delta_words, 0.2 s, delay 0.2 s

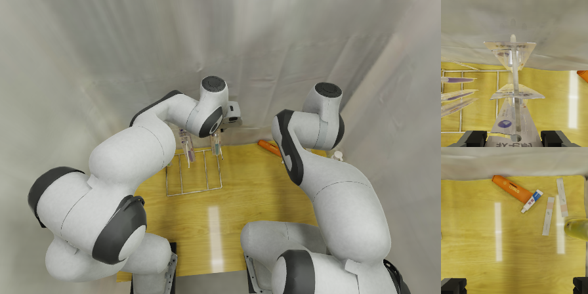R 283 779 435, 1 100 -2, 100 0 8, 78. L -25 812 513, -1 100 7, 99 0 15, 41. Camera 1126, 0 88 48, 100 1 0

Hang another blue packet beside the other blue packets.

R right 0 tipaway 0 L down 8 away 8 tipnear 1 close 4
